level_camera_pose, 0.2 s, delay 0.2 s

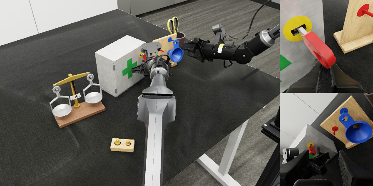R 190 506 888, -77 26 59, 55 74 39, 53. L 32 608 901, -16 58 80, 98 0 19, 11. Camera 685, 0 64 77, 100 1 0
R548627472423526559555574539053 L508652475484558580598500519011

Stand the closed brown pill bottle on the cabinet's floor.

L508652476485558580598501518030
